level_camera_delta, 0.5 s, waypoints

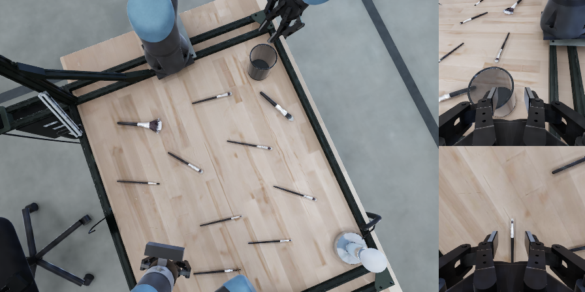R -144 743 -245, -1 100 0, 99 1 -17, 38. L 147 667 429, -56 70 -44, -53 12 84, 38. Camera 804, 0 99 12, 100 0 0

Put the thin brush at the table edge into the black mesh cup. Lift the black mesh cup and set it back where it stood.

R501539497500500500501 L470540478500500500501
